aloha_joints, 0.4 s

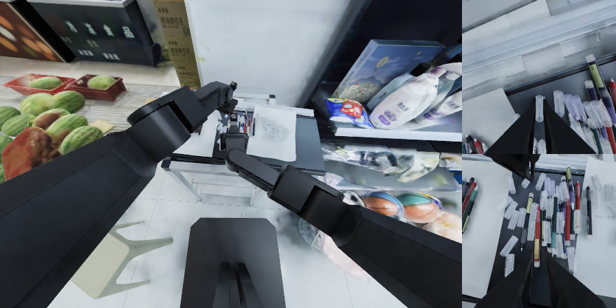R joints -27 2 61 -82 -18 -59 60, 568 16 22, 61 1 -79, 2 -100 -1, 21. L joints 58 2 -59 25 48 -2 -55, 747 42 11, 29 -13 -95, -43 -90 -1, 11. Torso joints 27. Base. Camera 219 26 530, 48 0 -88, 1 -100 1
[1.016, 0.030, -1.025, 0.432, 0.831, -0.032, -0.959, 0.11, -0.469, 0.034, 1.065, -1.436, -0.316, -1.023, 1.041, 0.21, 0.027, 0.000, 0.000, 0.000]

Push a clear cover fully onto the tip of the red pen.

[1.015, 0.030, -1.025, 0.439, 0.832, -0.026, -0.971, 0.07, -0.469, 0.032, 1.071, -1.439, -0.290, -1.060, 1.044, 0.22, 0.027, 0.000, 0.000, 0.000]
